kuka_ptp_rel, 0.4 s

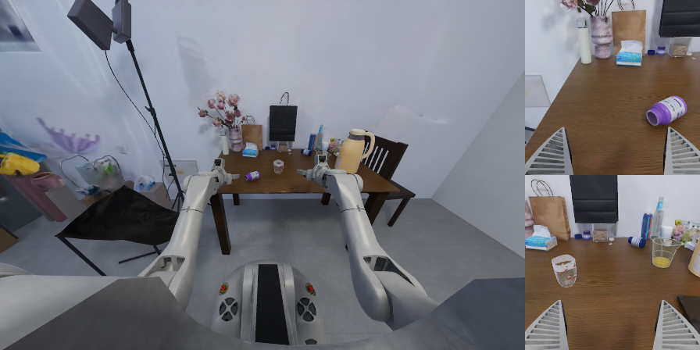R joints -66 -1 1 -103 0 -54 0, 522 -247 158, 92 -2 -39, -2 -100 1, 119. L joints 67 1 0 -101 0 55 0, 516 234 130, 90 1 -44, 0 -100 -2, 119. Base. Camera -239 26 575, 86 0 -50, 0 -100 0

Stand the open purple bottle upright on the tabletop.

R: GRIP(119.8)
L: GRIP(118.9)
SET_base({forward 18.2, left 3.6, turn_left -2.15})
